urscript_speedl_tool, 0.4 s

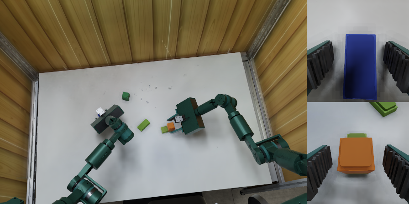R 70 1344 371, -67 72 -18, -25 1 97, 58. L -279 1365 430, -37 85 38, 73 1 68, 58. Camera 1385, -1 94 35, 100 2 0

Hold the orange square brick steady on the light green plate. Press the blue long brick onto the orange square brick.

speedl(in_tool([-0.014, -0.002, 0.004, 0.03, 0.14, 0.00]), a=5) # right
rq_move(71) # right
speedl(in_tool([-0.005, -0.002, 0.000, 0.01, -0.02, -0.01]), a=5) # left
rq_move(70) # left
